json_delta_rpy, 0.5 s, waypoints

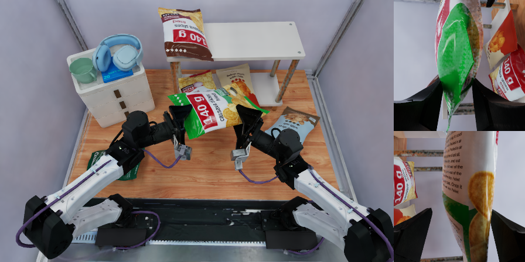R 278 -95 301, 53 85 7, -7 -5 100, 83. L 273 53 322, 43 -90 -7, -12 2 -99, 41. Camera -166 13 953, 51 2 -86, 2 -100 -2

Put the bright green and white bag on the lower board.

{"right": {"position": {"x": -2.3, "y": 1.7, "z": 6.4}, "rotation": {"roll": 0.7, "pitch": -1.8, "yaw": 0.5}, "grip": 0.79}, "left": {"position": {"x": 0.0, "y": -0.9, "z": 0.4}, "rotation": {"roll": 0.1, "pitch": 0.0, "yaw": 0.0}, "grip": 0.45}}
